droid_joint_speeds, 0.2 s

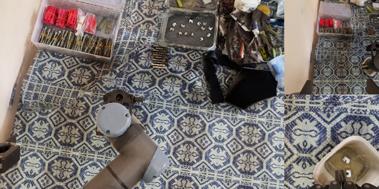R joints -39 -115 -111 -44 90 45, 457 95 36, 0 0 -100, 8 -100 0, 5. L joints -44 -53 -111 -86 70 41, 373 304 449, 48 0 -88, 0 -100 1, 87. Camera 336 11 1161, 22 3 -98, 15 -99 0

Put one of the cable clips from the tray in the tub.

[0.00, 0.00, 0.03, -0.07, 0.00, 0.00, 0.78, 0.00, 0.00, 0.00, 0.00, 0.00, 0.00, 0.00]
